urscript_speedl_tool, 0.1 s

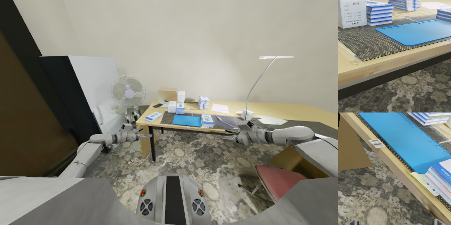R 392 448 524, -34 58 74, 73 -34 59, 69. L -192 513 627, 65 34 68, 73 0 -69, 118. Base. Camera 565, 0 46 89, 100 0 0

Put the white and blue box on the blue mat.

speedl(in_tool([0.000, 0.000, 0.000, 0.00, 0.00, 0.00]), a=5) # right
rq_move(107) # right
speedl(in_tool([0.000, 0.000, 0.000, 0.00, 0.00, 0.00]), a=5) # left
rq_move(2) # left
set_base([0.050, -0.006, 0.03])
